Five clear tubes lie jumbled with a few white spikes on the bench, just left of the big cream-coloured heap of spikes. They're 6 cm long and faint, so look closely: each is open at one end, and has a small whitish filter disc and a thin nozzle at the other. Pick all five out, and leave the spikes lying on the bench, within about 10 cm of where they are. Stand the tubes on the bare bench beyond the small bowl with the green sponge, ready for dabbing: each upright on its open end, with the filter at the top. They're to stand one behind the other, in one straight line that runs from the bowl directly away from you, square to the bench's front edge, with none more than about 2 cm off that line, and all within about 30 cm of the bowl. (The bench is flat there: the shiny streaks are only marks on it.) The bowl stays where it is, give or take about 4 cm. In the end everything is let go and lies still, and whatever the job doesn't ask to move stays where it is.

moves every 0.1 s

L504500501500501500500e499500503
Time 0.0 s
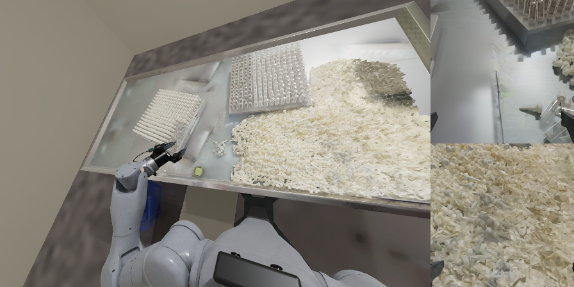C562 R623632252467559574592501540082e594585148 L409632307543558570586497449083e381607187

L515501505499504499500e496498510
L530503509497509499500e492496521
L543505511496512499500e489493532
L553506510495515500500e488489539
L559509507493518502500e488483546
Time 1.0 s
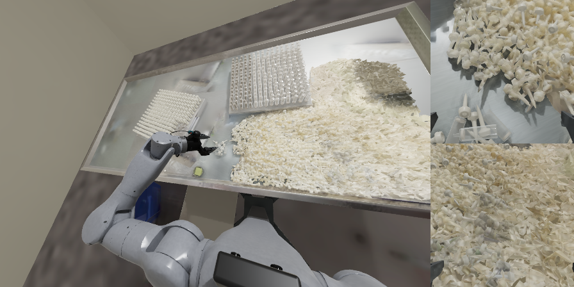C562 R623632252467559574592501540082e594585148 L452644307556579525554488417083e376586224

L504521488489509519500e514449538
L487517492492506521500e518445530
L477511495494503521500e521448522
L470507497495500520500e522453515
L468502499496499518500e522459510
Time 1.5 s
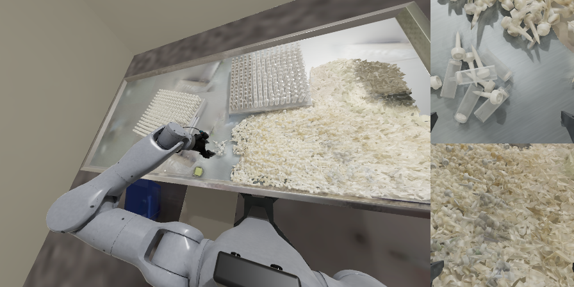C562 R623632252467559574592501540082e594585148 L444651303527596510551494414083e385562237

L469499500498498515500e519467506
L475497501499498512500e515476502
L484497501499499507500e509486501
L493498501e504494501
L498500501
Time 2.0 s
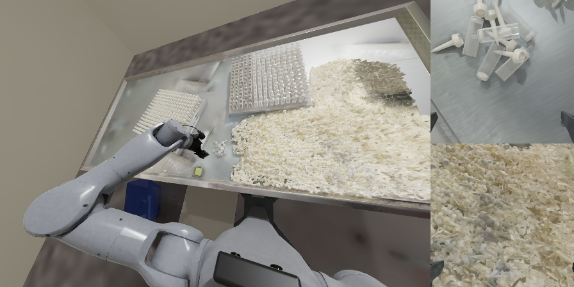C562 R623632252467559574592501540082e594585148 L436650303513599508553499415083e391553239

hold
hold
hold
L500499501504523502460
L500499501507546504460
L498500498506553506461
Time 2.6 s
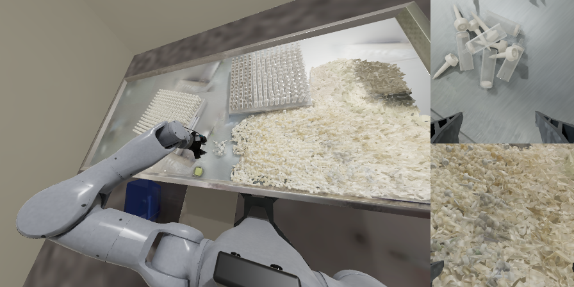C562 R623632252467559574592501540082e594585148 L436650304514599509510508401042e393550239

L498500498506553506480
L498500498507552505492
L499500498507552505500
L500500498507552505500
L501500499507553505500
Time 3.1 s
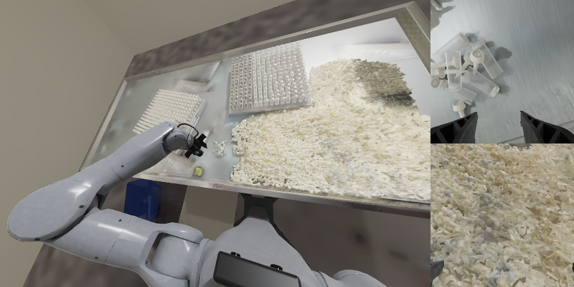C562 R623632252467559574592501540082e594585148 L435650303513599509420515442029e394548239

L501500499506552504500
L502500499506552504500
L501500499507553504500
L503500499507553503500
L504500499506553502500
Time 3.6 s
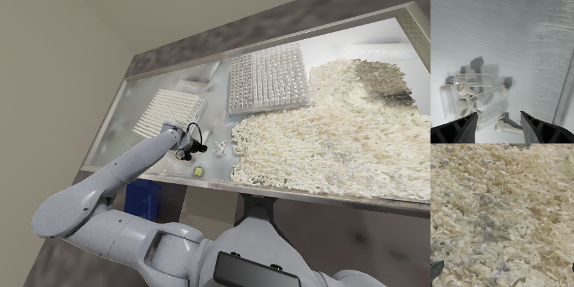C562 R623632252467559574592501540082e594585148 L435650304513599509407509534029e387557237

L504500499507555503500
L498501496507564507500
L495501493508574509500e521467502
L490510494505565503500e518474506
L482520491499553498500e512488510
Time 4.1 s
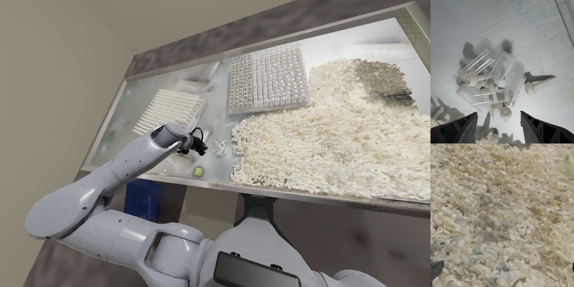C562 R623632252467559574592501540082e594585148 L439651308523596513451500587029e389555238

L476528493495537493500e505505515
L478530501494519489500
L486526508496509487500
L491521509497506488500
L493515507498504492500
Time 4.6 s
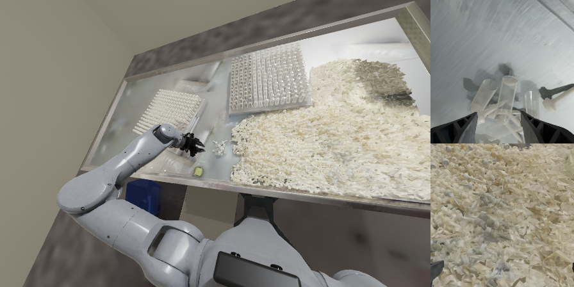C562 R623632252467559574592501540082e594585148 L432662309543590497482512598029e390562246

L496512506499504492500
L497510505499504491500
L496511504498503493500
L497509503499502495500
L498506502500502497500
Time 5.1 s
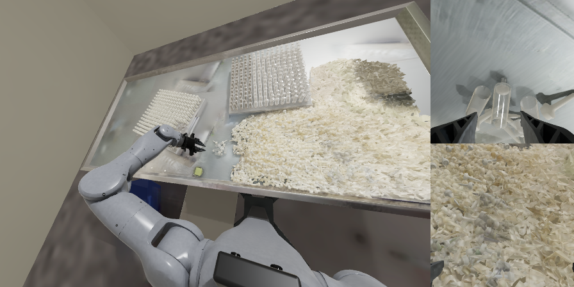C562 R623632252467559574592501540082e594585148 L431667311554584492490516598029e391569251

L499504501500502495500
L500504502500503493500
L499506502499503493500
L498506502499503494500
L498505502500503495500
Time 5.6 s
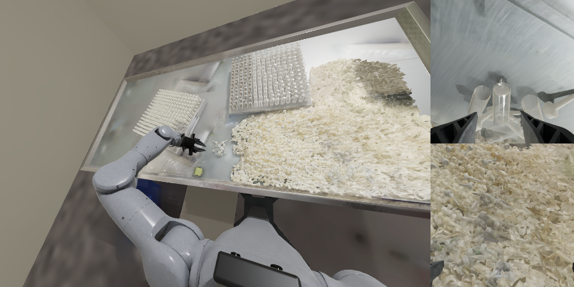C562 R623632252467559574592501540082e594585148 L430669312563577488498517599029e392574255

L499503501
hold
hold
hold
L506505500
L510511499
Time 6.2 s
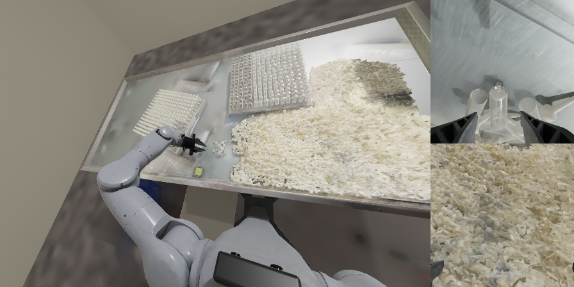C562 R623632252467559574592501540082e594585148 L431671313564576488498516599029e393575256

L514516497
L516519496
L515517496
L513513496
L510509497e508499507
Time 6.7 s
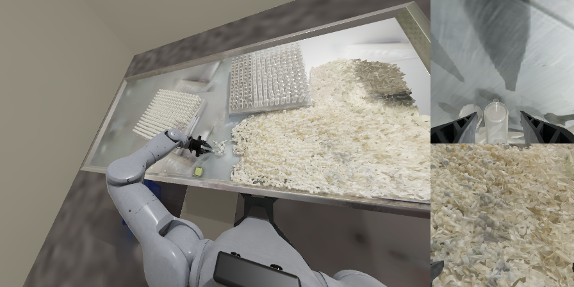C562 R623632252467559574592501540082e594585148 L438678312564576488498516599029e395578259

L507507497e508497507
L503506497
L502503499
L501502498500500500480
L501501499500500500480
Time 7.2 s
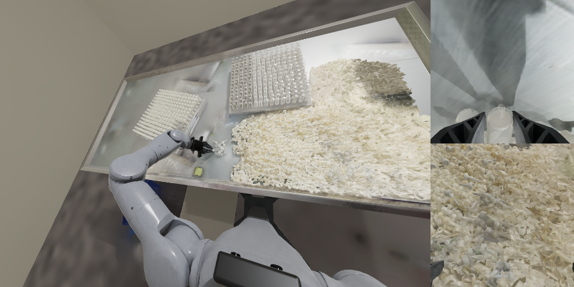C562 R623632252467559574592501540082e594585148 L440680311564576488499516599018e397577261

L500500499499500500491
L500500499499500500492
L500501500500500501492
L500501500500500500492
L500497499
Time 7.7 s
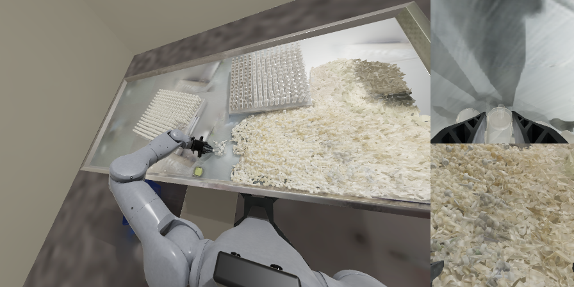C562 R623632252467559574592501540082e594585148 L440680311564576488499517599017e397577261

L500493499
L500484500
L499477500
L500470501
L500466501e498478490
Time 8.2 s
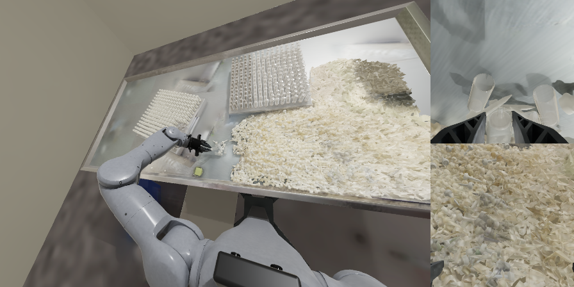C562 R623632252467559574592501540082e594585148 L440670311564576487499518598017e395572258

L500478502e501484495
L500493502
hold
hold
L497498507508498502490
L493497515515496503490
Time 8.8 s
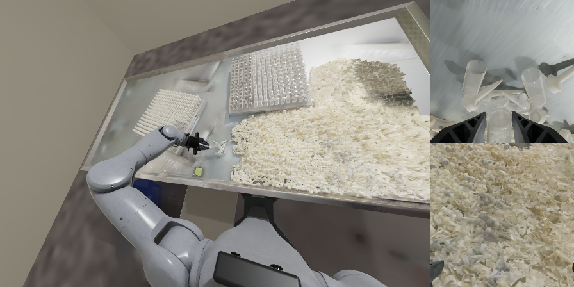C562 R623632252467559574592501540082e594585148 L438666314562578495496509600017e394568255

L491494518517496502490
L490494518518496503490
L490494518518496503490
L491494519517496503490
L490495520517496504490e495494489
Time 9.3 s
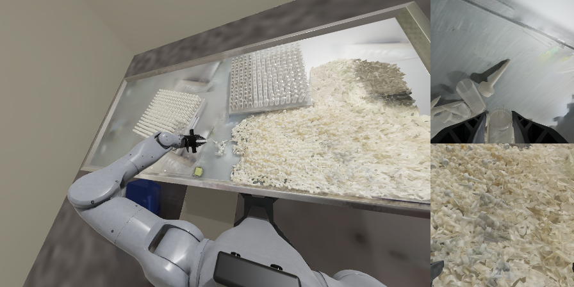C562 R623632252467559574592501540082e594585148 L432664324556579526489475596017e388565246

L490496519516496505490e497494491
L490498518516496506490
L490498519516495506490
L491500517516495506490
L491501518516496507490
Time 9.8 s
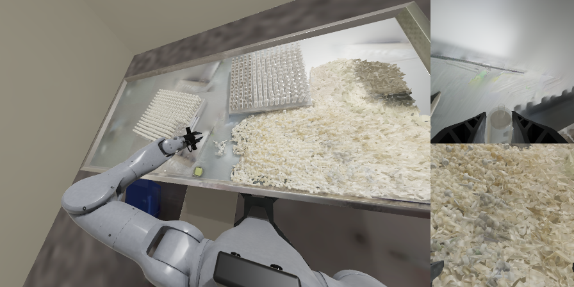C562 R623632252467559574592501540082e594585148 L427663336543572555487445582017e387565243

L492503516515496507490
L493505515515495508490
L495507512514495508490e504505510
L497508511514495508490e505507513
L498511508514495509490
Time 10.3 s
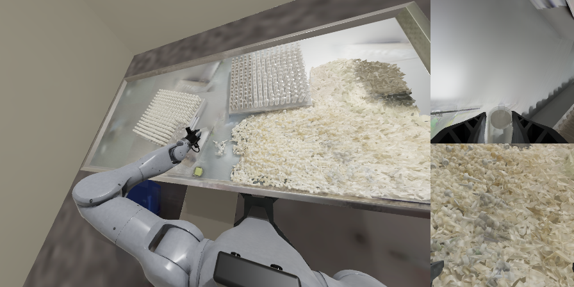C562 R623632252467559574592501540082e594585148 L422665344525557578490421561017e388568246

L500512505512495508490
L502510501506498505490
L503508501507497506490
L500505503511495508490
L504508499507497505490
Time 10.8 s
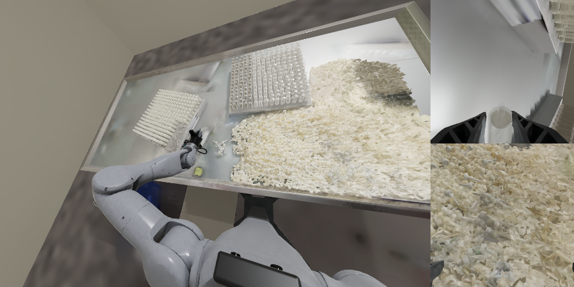C562 R623632252467559574592501540082e594585148 L421668346512544589496411545017e391573253

L502506498505510523490
L502502499505521542490
L501499501506524549490e547472536
L501498501506525549490e559475539
L502500500506526550490
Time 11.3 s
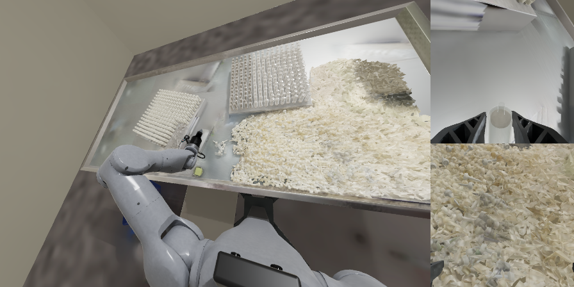C562 R623632252467559574592501540082e594585148 L422668346511543589573435522017e411566267

L501500500506525550490
L501502499505524550490e584503531
L503502499506525550490e595516527
L506506498502517530490
L503509498499505508490
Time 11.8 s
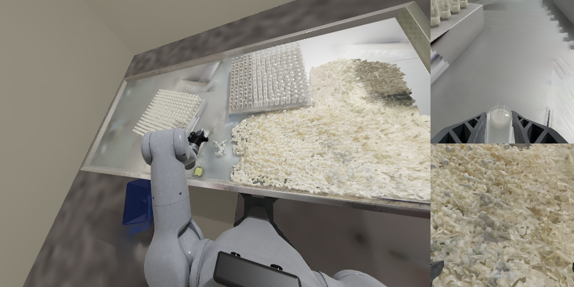C562 R623632252467559574592501540082e594585148 L422669346512544589599500487017e443568279

L499506500
L500506500e507509503
L500505501e508508502
L501504500
hold
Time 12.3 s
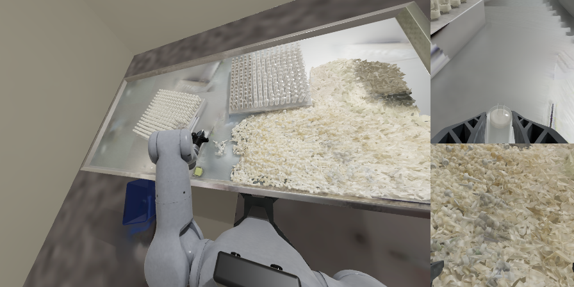C562 R623632252467559574592501540082e594585148 L422671346511544589599500487017e445571279

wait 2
L500501500
L500502500
L500503500
L501503501
L501503501
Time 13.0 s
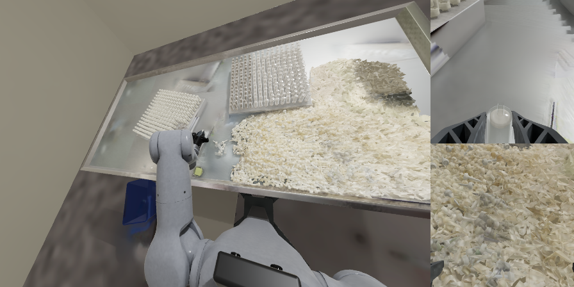C562 R623632252467559574592501540082e594585148 L422672346512544589599501487017e445572280

L501504500
L500500500
L500500500
hold
hold
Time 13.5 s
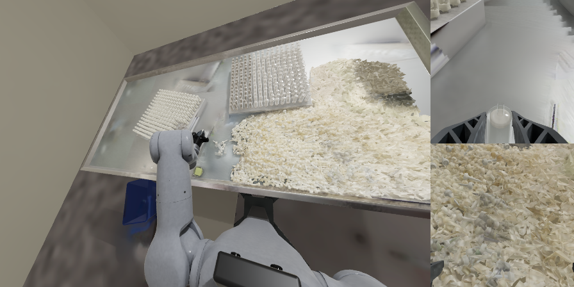C562 R623632252467559574592501540082e594585148 L422672347511543589599500487017e445572280

hold
L500501499500500500518
L500501499500500500518
L500500500500500500512
hold
